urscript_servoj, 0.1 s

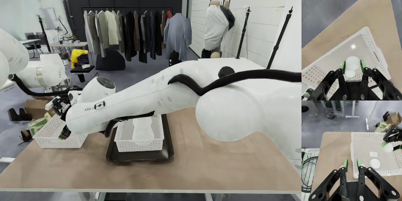R joints 40 50 27 -74 2 160 -44, 444 372 103, 9 70 -71, 99 1 13, 32. L joints -14 23 21 -102 -10 125 -47, 649 449 61, 1 0 -100, 86 -50 1, 53. Camera -107 -40 553, 88 4 -47, 3 -100 -4
servoj([0.7019, 0.8806, 0.4781, -1.2873, 0.0390, 2.7986, -0.7686]) # right
rq_move(156) # right
servoj([-0.2517, 0.4053, 0.3608, -1.7857, -0.1812, 2.1834, -0.8278]) # left
rq_move(92) # left

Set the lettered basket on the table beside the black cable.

servoj([0.6520, 0.7690, 0.5115, -1.4146, 0.0623, 2.8132, -0.7685]) # right
rq_move(157) # right
servoj([-0.2470, 0.4287, 0.3539, -1.8002, -0.1924, 2.2202, -0.8201]) # left
rq_move(216) # left
